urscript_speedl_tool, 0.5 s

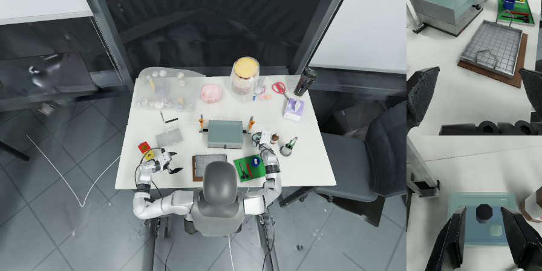R 326 1105 575, 12 60 79, 99 0 -15, 36. L -138 1045 414, 83 42 38, 41 0 -91, 84. Camera 1160, -1 88 48, 100 1 0

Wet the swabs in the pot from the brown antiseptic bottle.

speedl(in_tool([0.018, 0.046, -0.110, -0.19, 0.14, 0.11]), a=5) # right
rq_move(92) # right
speedl(in_tool([0.000, 0.000, 0.000, 0.00, 0.00, 0.00]), a=5) # left
rq_move(1) # left
